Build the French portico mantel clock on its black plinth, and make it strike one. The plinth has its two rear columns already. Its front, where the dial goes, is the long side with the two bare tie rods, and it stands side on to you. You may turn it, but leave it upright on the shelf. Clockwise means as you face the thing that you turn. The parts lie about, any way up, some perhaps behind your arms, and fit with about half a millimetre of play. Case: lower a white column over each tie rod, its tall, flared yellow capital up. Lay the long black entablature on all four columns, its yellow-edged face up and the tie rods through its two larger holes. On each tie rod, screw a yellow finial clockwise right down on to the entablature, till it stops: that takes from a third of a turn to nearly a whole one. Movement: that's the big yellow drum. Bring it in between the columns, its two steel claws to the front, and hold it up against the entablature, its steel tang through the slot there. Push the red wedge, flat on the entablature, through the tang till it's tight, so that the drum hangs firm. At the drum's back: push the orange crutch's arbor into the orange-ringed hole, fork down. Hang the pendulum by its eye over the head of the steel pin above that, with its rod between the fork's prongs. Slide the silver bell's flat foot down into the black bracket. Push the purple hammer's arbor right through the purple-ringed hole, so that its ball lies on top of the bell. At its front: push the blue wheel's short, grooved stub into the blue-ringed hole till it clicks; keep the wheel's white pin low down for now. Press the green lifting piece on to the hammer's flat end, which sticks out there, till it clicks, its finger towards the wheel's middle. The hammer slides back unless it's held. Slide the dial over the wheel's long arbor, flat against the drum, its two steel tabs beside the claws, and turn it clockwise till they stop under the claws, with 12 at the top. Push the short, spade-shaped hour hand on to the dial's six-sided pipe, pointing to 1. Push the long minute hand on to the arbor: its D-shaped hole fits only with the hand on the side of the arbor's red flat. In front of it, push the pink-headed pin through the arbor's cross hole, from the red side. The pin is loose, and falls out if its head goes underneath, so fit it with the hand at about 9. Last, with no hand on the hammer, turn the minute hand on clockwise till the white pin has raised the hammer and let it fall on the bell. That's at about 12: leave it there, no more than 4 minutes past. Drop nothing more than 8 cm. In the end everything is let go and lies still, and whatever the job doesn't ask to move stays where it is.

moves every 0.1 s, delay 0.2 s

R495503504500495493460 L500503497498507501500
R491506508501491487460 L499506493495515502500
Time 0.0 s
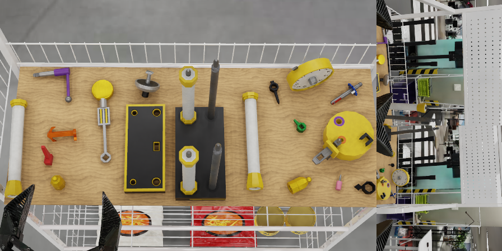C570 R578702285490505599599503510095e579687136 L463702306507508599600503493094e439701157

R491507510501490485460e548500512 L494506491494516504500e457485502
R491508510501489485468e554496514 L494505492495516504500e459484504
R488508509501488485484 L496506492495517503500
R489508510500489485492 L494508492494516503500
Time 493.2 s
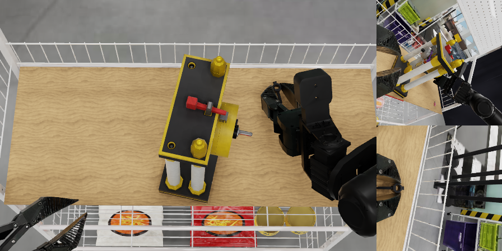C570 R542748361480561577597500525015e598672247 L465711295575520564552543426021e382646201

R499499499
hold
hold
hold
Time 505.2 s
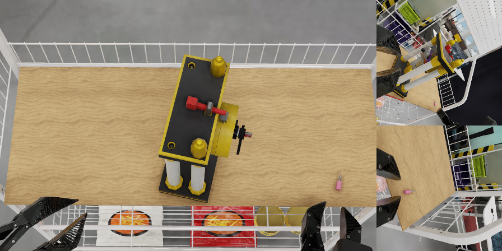C570 R563743305523550583596504471026e619687208 L465711295575520564552543426021e382646201

R504506504500500497500
R503505505
R502504504499500498500
R500502502
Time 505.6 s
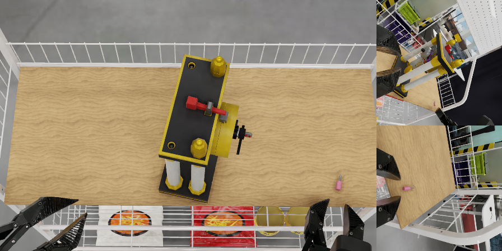C570 R565745307525550583595502470026e618688208 L465711295575520564552543426021e382646201

Re498503497
Re499503496
hold
hold
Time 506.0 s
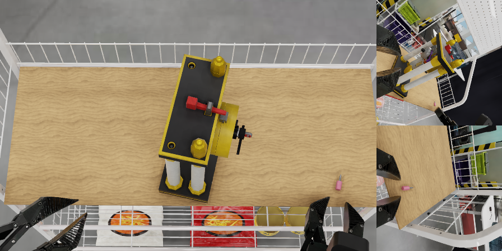C570 R565746308526550583595500470026e617689208 L465711295575520564552543426021e382646201

hold
hold
hold
hold
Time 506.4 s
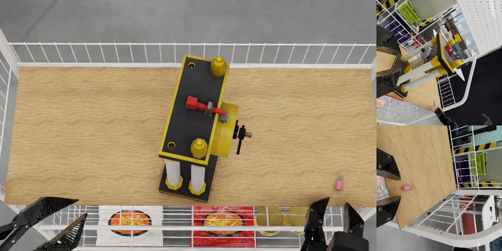C570 R565746308526550583595500470026e617689208 L465711295575520564552543426021e382646201

R503506508
R505511515
R508510517
R507508516
R505505512
R504504508
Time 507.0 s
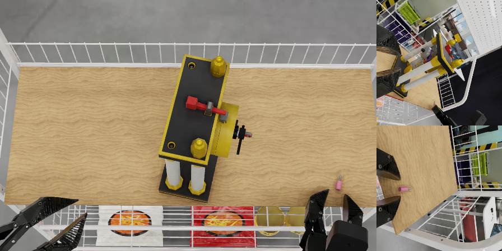C570 R566750313525550583596500471026e615690210 L465711295575520564552543426021e382646201

R503503505
R503502504
R502500503
R501500503
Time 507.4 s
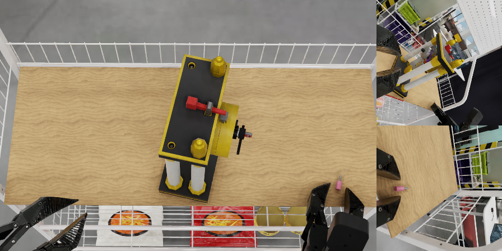C570 R568752316526550583596500471026e614691211 L465711295575520564552543426021e382646201

R501500502501500501480
R501500501500500501480
R501500500500500500486
hold
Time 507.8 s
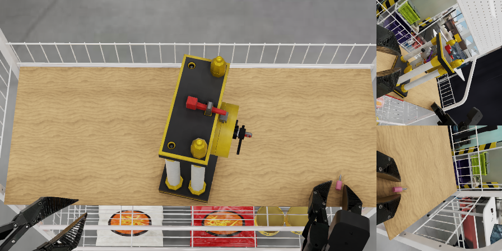C570 R567752316525550583596501471015e614691211 L465711295575520564552543426021e382646201

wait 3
R501496498
R500491497
R498483494
R497477493
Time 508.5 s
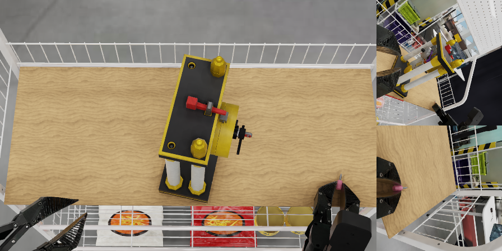C570 R568751316525549583596501471008e614690211 L465711295575520564552543426021e382646201

R497484497e503499495
R498494500e499502496
hold
hold
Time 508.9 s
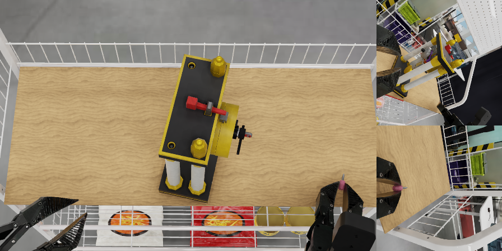C570 R567744314525549583596501471008e617689210 L465711295575520564552543426021e382646201

hold
R497489500500500503500
R494478500501500505500
R489478502503500511500
R484485502504500516500
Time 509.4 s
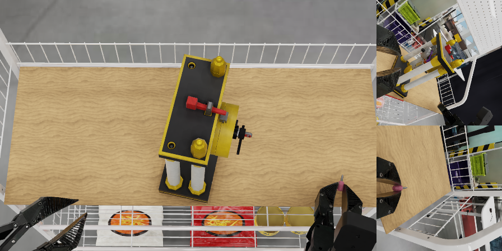C570 R566742314524550583596503471008e617689209 L465711295575520564552543426021e382646201

R484490499503501517500
R483491499503501518500
R482490500504501518500e495508486
R482491499503501518500e494509485
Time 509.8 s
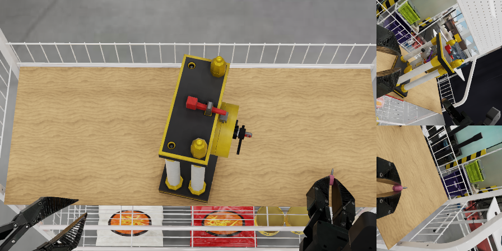C570 R560735314512551585592526471008e618689207 L465711295575520564552543426021e382646201

R482491499503501518500
R483490500504501518500
R482491499503500518500
R483491499503500518500
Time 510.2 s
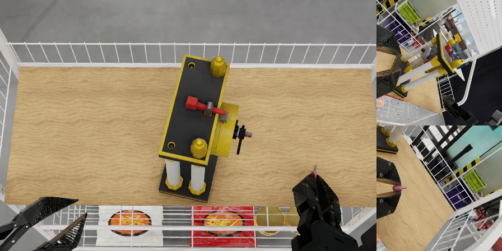C570 R552731314500548588581551472008e616692202 L465711295575520564552543426021e382646201

R483490500504501518500
R483491500503501518500
R482491499503501518500
R483490500504501517500e486510487
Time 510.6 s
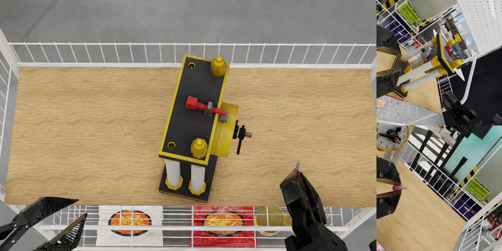C570 R544727314488542590564572475008e613695198 L465711295575520564552543426021e382646201

R482492499503500518500
R484492500503501518500
R484490500503501518500
R483492500503501518500
